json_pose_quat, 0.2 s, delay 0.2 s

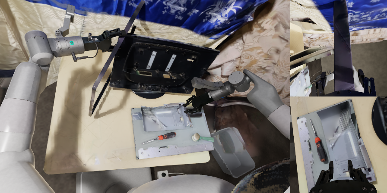R 381 -280 169, -13 51 -85, 96 -15 -24, 31. L 576 77 374, 31 -95 -6, -2 -7 100, 70. Camera 140 197 871, 37 -33 -87, -13 -94 31
{"right": {"position": [0.381, -0.280, 0.169], "rotation": [0.249, -0.749, -0.603, -0.114], "gripper": 0.031}, "left": {"position": [0.576, 0.077, 0.374], "rotation": [0.673, 0.722, 0.099, 0.124], "gripper": 0.070}}

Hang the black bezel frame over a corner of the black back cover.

{"right": {"gripper": 0.032}, "left": {"position": [0.562, 0.121, 0.377], "rotation": [0.674, 0.721, 0.100, 0.125]}}
